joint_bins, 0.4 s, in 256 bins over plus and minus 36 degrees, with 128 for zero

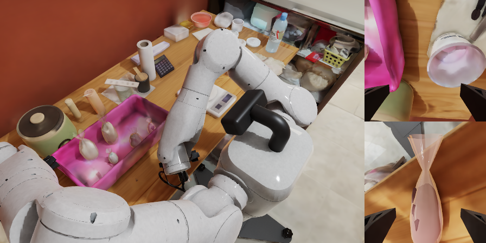R joints 34 -104 -29 -110 46 48 59, 232 30 69, 18 -33 -93, 58 79 -17, 72. L joints 108 54 -80 -94 35 -38 2, 480 427 206, 42 4 -91, -9 100 0, 89. Camera -28 321 868, 39 -45 -81, -76 -65 0

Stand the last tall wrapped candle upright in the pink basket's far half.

120 125 116 128 131 127 113 201 128 128 128 128 128 128 128 254
